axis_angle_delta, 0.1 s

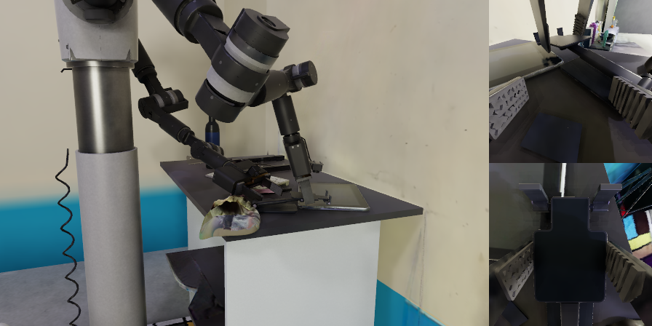R 451 -426 43, 25 -12 -96, -40 -92 1, 64. L 389 -330 26, 45 -83 -33, -88 -47 -4, 80. Camera -29 -1262 301, 35 92 -18, 94 -35 0

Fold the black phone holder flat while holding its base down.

right position: -0.3 0.0 -0.8; rotation: -0.41 -0.91 0.00 7.8; gripper: 4.5
left position: -0.1 0.2 -0.3; rotation: 0.95 -0.07 -0.31 1.4
